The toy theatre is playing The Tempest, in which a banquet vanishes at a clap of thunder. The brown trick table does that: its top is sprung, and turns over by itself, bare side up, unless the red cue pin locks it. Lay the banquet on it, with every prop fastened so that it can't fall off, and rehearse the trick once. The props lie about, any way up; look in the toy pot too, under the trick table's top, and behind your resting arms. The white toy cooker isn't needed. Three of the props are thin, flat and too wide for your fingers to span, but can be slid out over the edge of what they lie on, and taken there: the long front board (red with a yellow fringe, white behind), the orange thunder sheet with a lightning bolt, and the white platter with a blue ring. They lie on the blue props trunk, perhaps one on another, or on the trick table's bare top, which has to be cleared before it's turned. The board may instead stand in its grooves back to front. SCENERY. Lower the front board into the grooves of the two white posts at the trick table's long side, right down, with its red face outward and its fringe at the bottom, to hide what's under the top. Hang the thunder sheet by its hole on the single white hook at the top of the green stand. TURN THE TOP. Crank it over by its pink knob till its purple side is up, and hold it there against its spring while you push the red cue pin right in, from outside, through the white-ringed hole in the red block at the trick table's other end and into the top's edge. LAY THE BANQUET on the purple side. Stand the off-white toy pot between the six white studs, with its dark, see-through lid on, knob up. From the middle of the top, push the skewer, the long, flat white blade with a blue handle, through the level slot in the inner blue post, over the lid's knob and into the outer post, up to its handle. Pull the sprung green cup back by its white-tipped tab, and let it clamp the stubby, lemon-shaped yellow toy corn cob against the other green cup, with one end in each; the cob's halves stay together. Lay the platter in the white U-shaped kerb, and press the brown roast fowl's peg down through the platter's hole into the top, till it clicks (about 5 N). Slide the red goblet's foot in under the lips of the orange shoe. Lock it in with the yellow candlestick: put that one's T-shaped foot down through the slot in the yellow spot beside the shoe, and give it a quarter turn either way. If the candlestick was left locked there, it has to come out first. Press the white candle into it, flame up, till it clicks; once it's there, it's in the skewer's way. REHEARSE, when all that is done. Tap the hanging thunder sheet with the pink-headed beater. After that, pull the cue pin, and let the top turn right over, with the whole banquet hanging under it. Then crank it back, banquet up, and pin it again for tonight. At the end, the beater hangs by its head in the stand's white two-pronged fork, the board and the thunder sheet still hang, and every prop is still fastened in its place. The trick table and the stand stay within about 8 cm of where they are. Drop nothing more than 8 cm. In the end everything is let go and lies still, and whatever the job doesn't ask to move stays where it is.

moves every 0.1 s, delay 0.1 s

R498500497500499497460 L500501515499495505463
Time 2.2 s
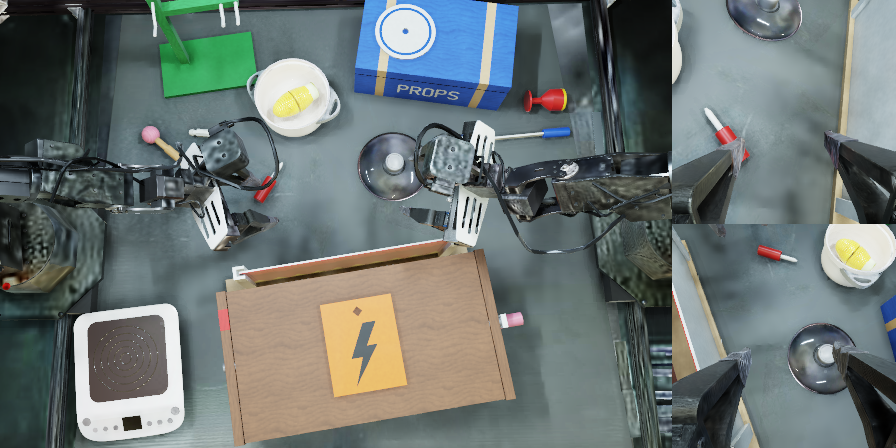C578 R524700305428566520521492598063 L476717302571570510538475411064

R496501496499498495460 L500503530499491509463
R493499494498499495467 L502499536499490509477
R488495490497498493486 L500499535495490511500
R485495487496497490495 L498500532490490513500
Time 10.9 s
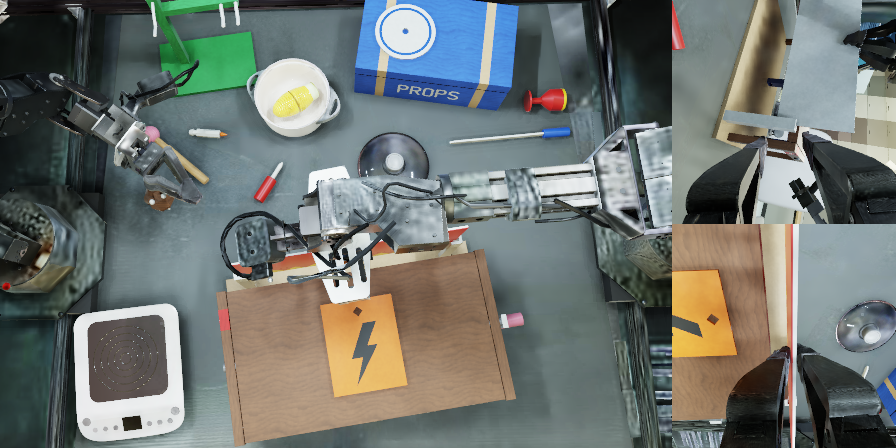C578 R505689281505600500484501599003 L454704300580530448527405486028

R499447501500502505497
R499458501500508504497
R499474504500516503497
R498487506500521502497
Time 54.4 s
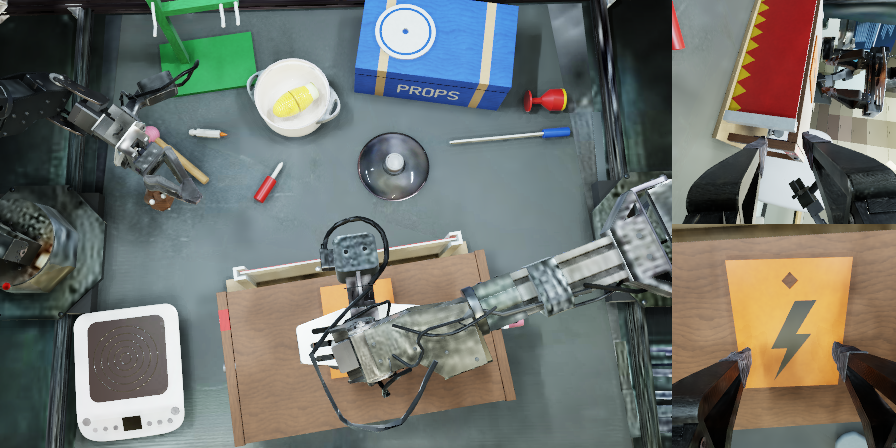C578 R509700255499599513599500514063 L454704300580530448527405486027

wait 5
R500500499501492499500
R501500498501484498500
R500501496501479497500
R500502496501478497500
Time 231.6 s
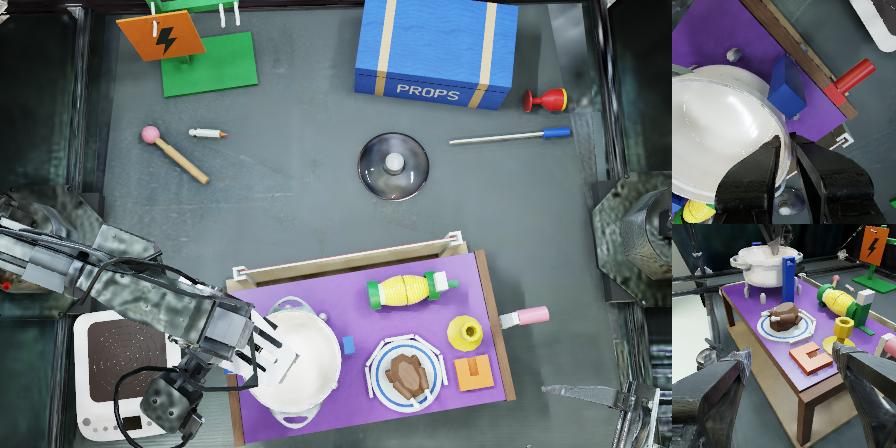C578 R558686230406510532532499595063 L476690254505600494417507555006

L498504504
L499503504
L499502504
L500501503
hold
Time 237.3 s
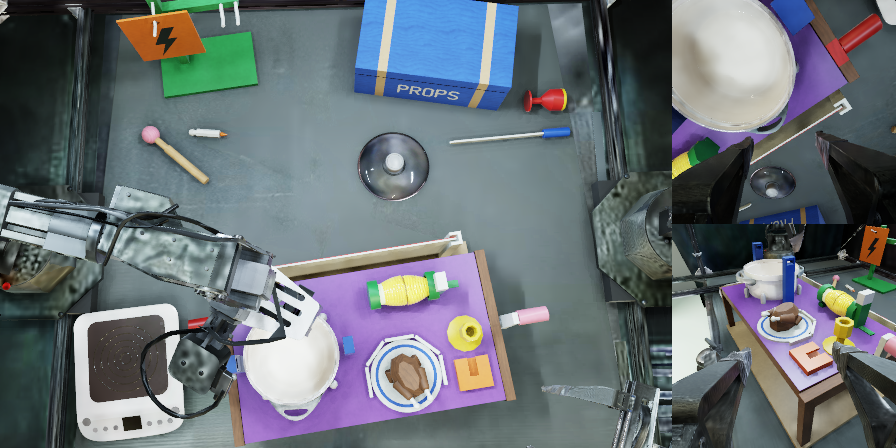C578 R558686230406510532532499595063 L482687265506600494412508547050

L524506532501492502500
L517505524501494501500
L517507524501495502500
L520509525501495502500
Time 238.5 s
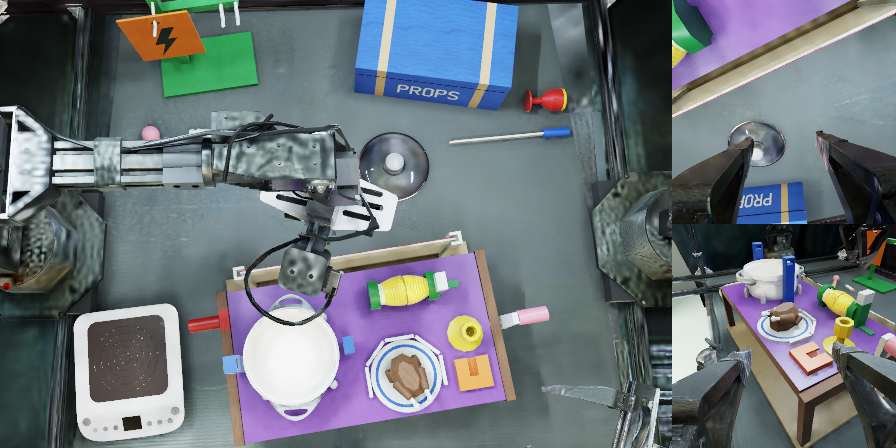C578 R558686230406510532532499595063 L502694292503600497403504525050

L521523527500493502500
L515516520500495501500
L515517520501495501500
L517521521501494501500
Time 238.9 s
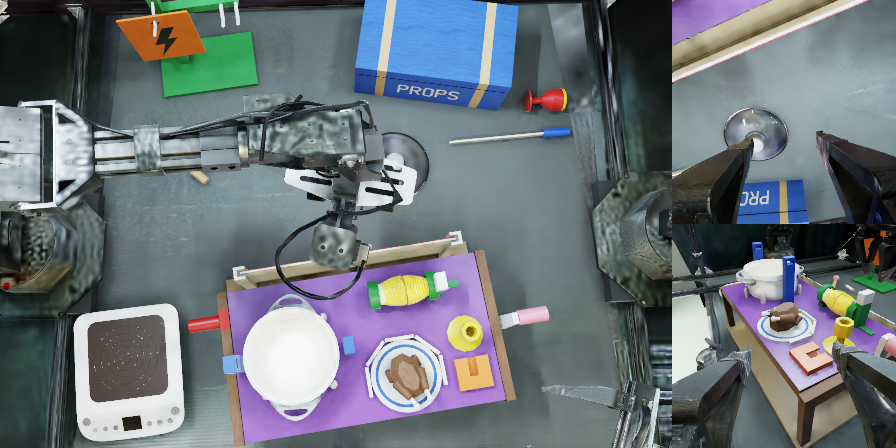C578 R558686230406510532532499595063 L508700300502600497402503518050

L520525525501493501500
L514518520501495500500
L514518518501495500500
L516521520501495501500
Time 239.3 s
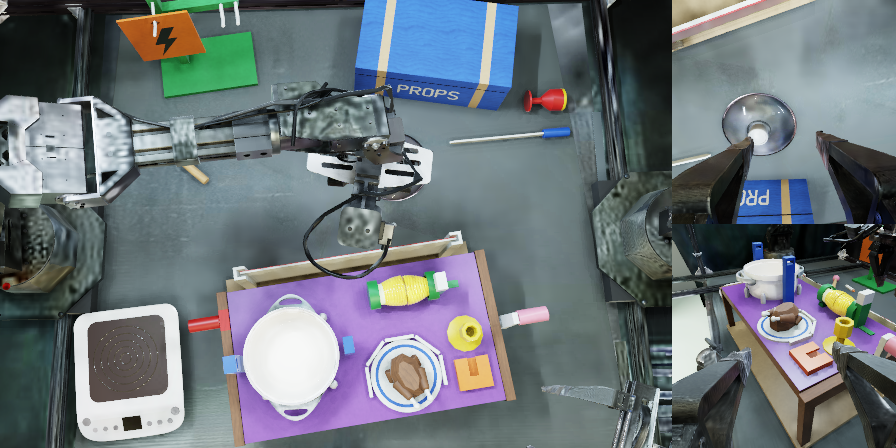C578 R558686230406510532532499595063 L513707307502600498401502512050

L518524522501494501500
L513518518500495500500
L510515515500496500500
L510513512501497500500
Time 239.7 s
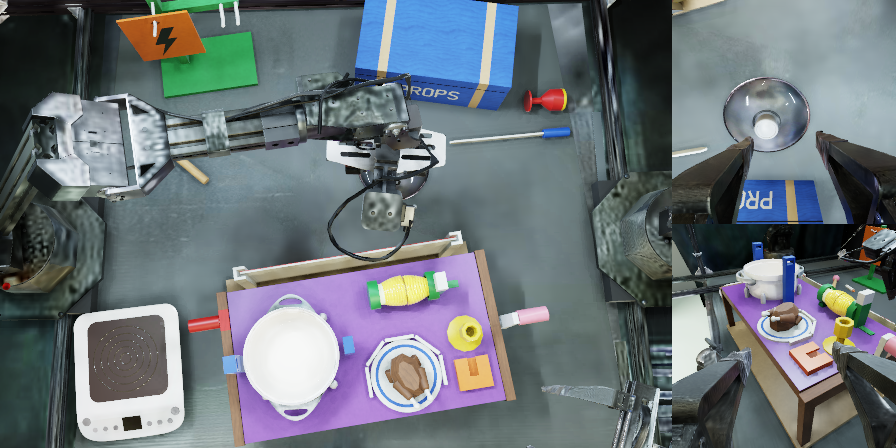C578 R558686230406510532532499595063 L519715315501600499400501505050

L509512511501497500500
L508510509
L506508509500497500500
L505506508
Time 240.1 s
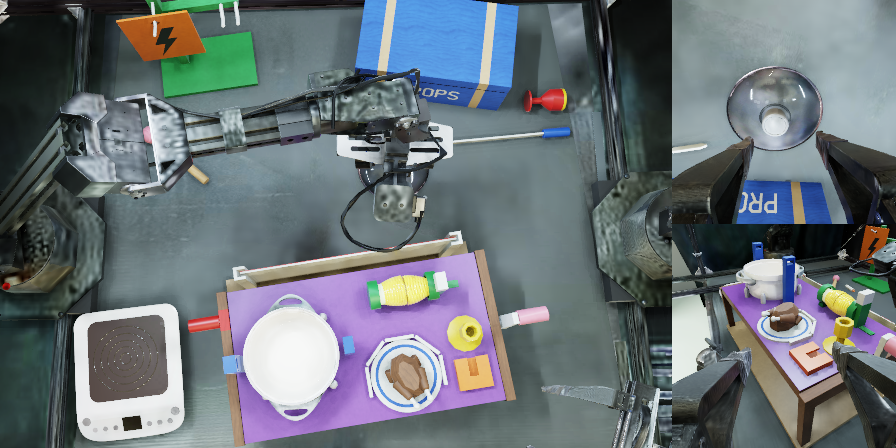C578 R558686230406510532532499595063 L522719318501600499400501502050

L504506506
L504504505500498501500
L504504504
L503504505
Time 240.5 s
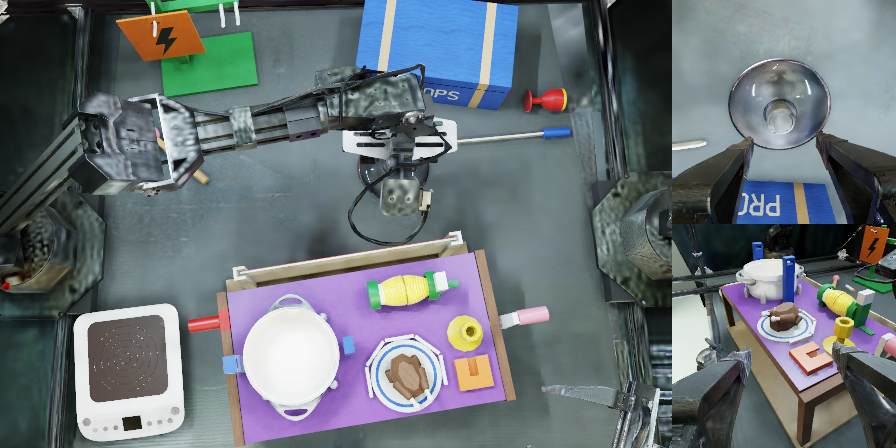C578 R558686230406510532532499595063 L523721320501600499400501500050

L502503503
L501501502
hold
hold
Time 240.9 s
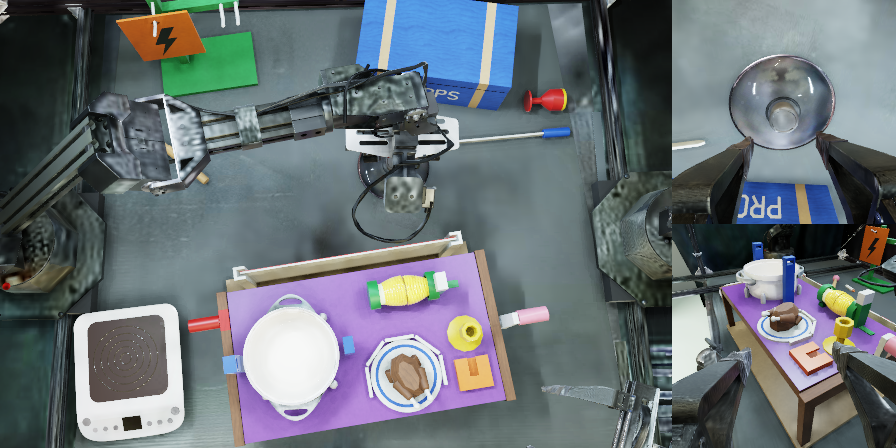C578 R558686230406510532532499595063 L524722321500600499400500500050

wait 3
L500507500
L500514500
L499518500501500500500
L497519499
L497517499
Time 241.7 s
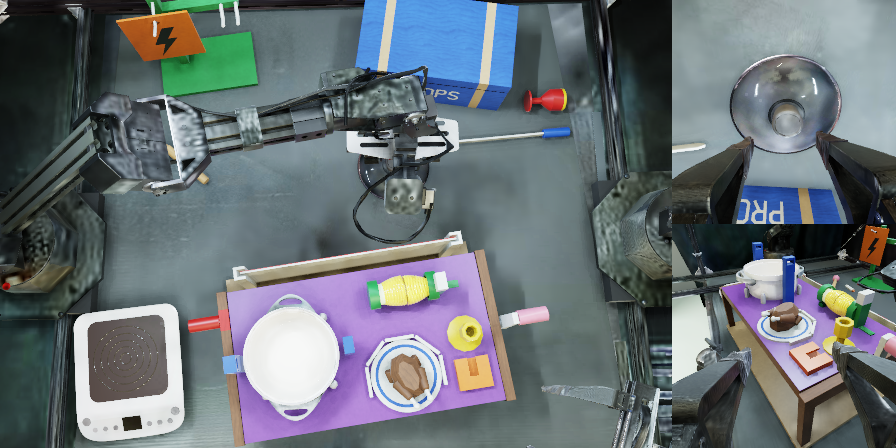C578 R558686230406510532532499595063 L524725322501600500400501500050

L498515498
L497513498
L497512498
L497513498
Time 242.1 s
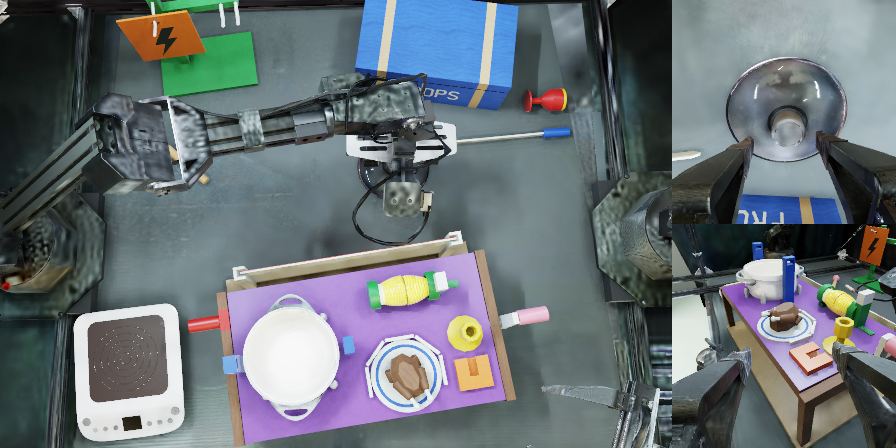C578 R558686230406510532532499595063 L524729322502600500400502500050

L497513498
L497509498
L497507498
L497505498
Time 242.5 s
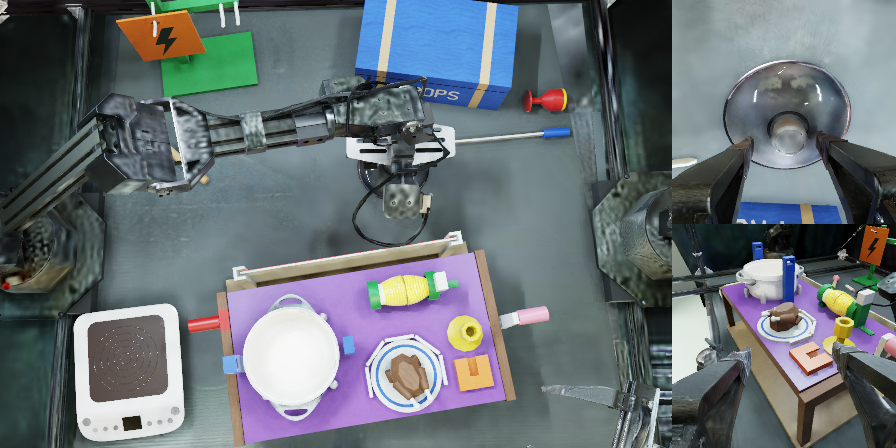C578 R558686230406510532532499595063 L524731322502600500400502500050

L497504498
L497504497
L497504498
L498504498
L499502498
L499501498
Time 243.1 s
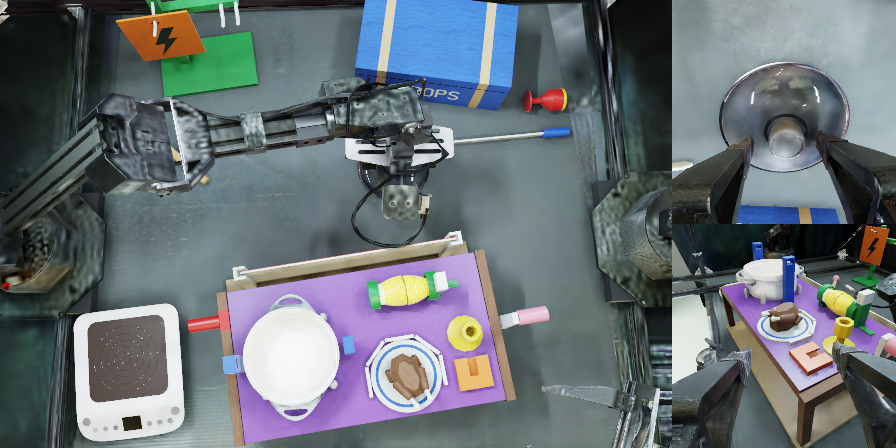C578 R558686230406510532532499595063 L524732322501600500400501500050

hold
hold
hold
hold
L501499499500500500460
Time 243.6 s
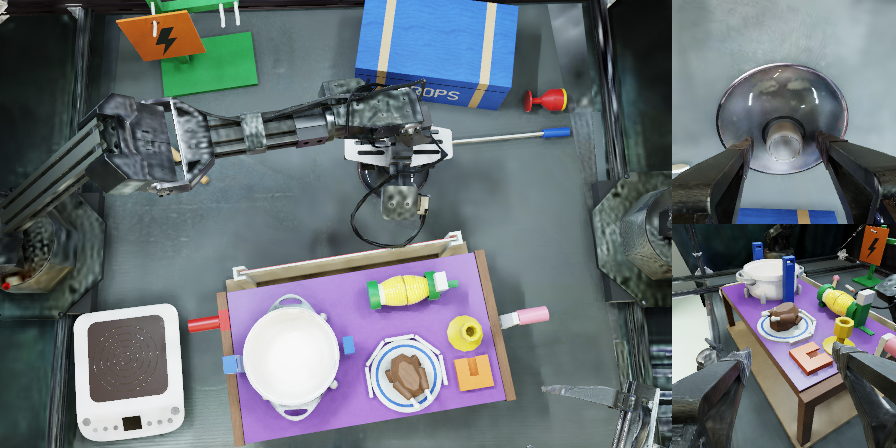C578 R558686230406510532532499595063 L523733322500600500400500499050

L501499500500500500460
L501499499500500500465
L502499499500500500474
L501499499500500500474
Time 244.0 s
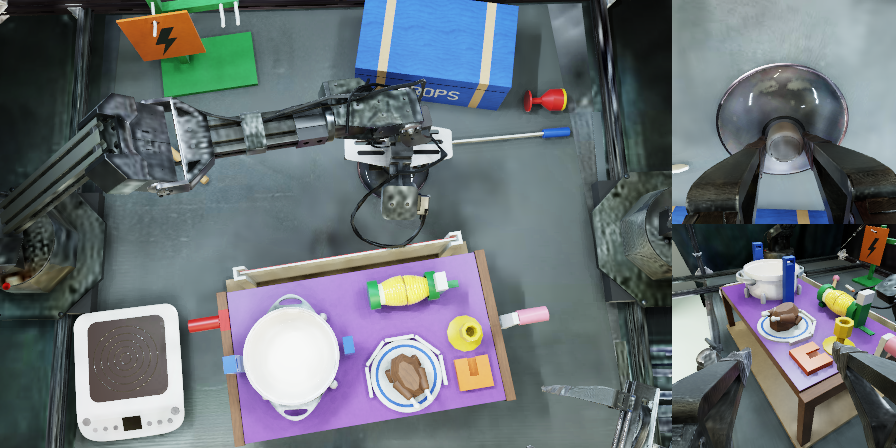C578 R558686230406510532532499595063 L523733322500600500400500499028

L501499500500500499474
hold
hold
hold
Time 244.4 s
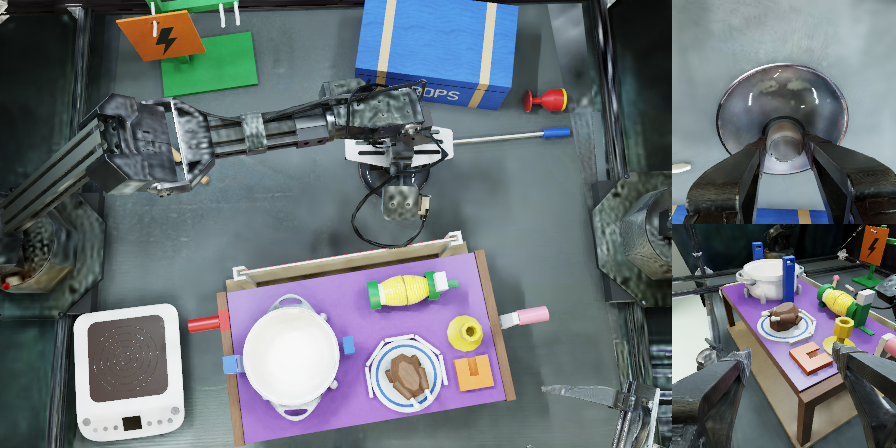C578 R558686230406510532532499595063 L524733322501600500400501499028

hold
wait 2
L499484499
L499469499
L496453490
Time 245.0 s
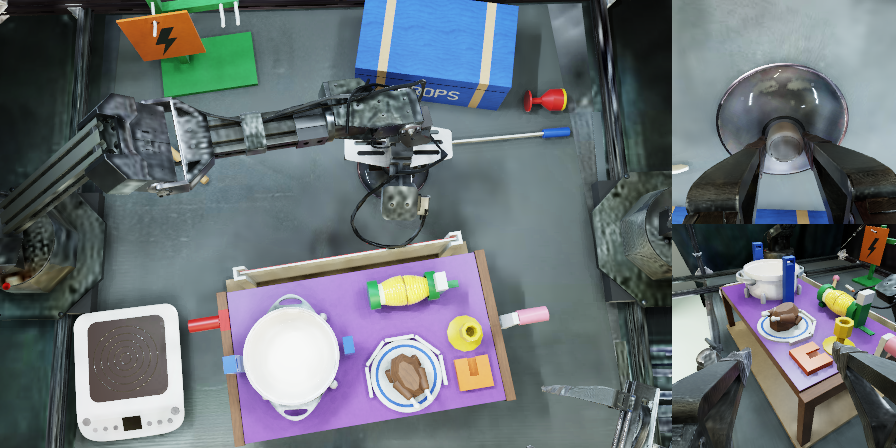C578 R558686230406510532532499595063 L523732321499600500400499499028

L494441481500499498490
L490436472
L485440465500499498490
L482443464
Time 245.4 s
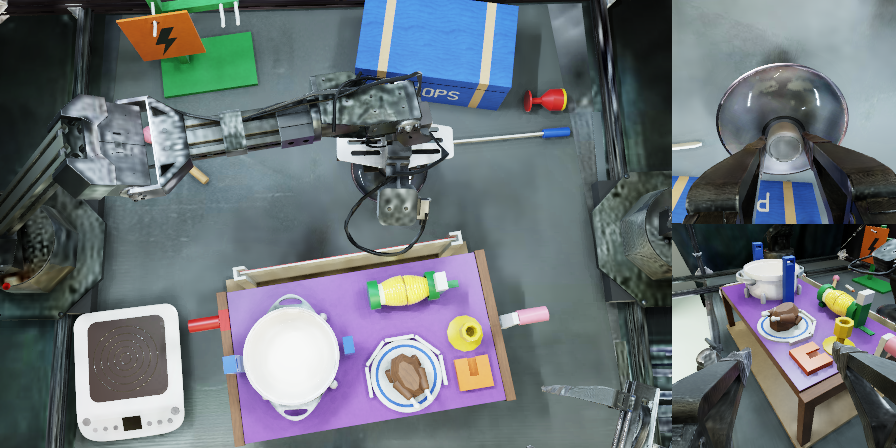C578 R558686230406510532532499595063 L520715314499600500400499498028

L481443464500498499490
L479446462
L478447462
L477451459500499499490
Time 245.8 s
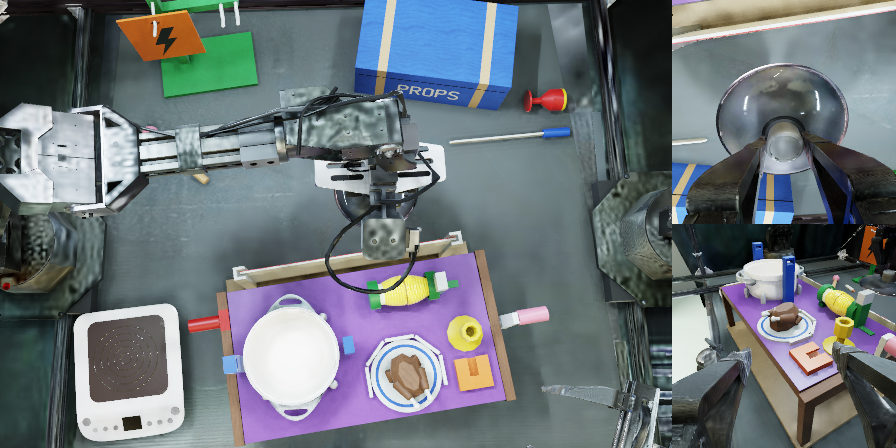C578 R558686230406510532532499595063 L513696301500600500400500495028

L476453457499498499490
L478462460
L480471466500499500490
L482476469500498500490
